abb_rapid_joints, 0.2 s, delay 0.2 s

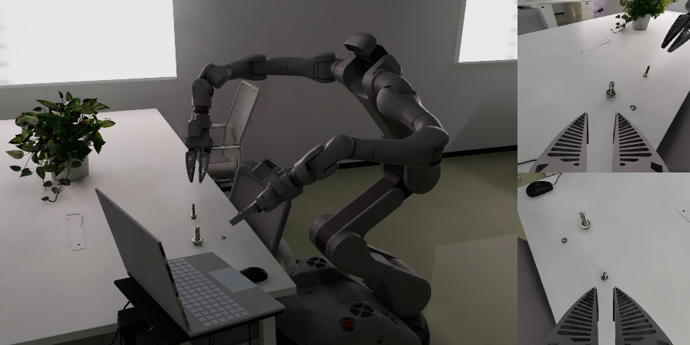R joints 38 -45 -88 -89 55 -61 37, 614 -109 138, 20 36 -91, 87 -50 0, 26. L joints 46 74 3 -106 -52 40 -38, 578 277 143, 54 -53 -65, -70 -71 0, 46. Camera 1030 1682 829, -33 -88 -34, -94 35 0
T_ROB_R: MoveAbsJ [38.1,-45.5,-88.0,-88.8,55.2,-60.7,37.4], vmax, fine, tool0;
T_ROB_R: g_MoveTo 26.3;
T_ROB_L: MoveAbsJ [45.8,74.5,3.1,-106.1,-51.9,40.3,-37.7], vmax, fine, tool0;
T_ROB_L: g_MoveTo 46.3;

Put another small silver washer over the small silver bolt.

Stop;
